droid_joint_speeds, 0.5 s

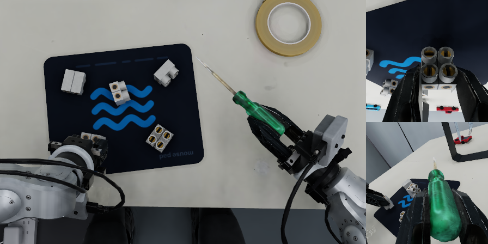R joints 18 -56 5 -24 68 -4 31, 235 -133 119, 70 71 -5, 63 -65 -42, 23. L joints -28 71 -36 -45 61 -33 -65, 208 122 41, 44 -13 -89, 18 98 -5, 32. Camera 143 4 728, 14 -4 -99, -1 -100 4

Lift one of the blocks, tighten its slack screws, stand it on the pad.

[0.00, 0.00, 0.00, 0.00, 0.00, 0.00, 0.00, 1.00, 0.49, 0.16, 0.50, 0.11, 0.00, 0.36, 0.68, 1.00]
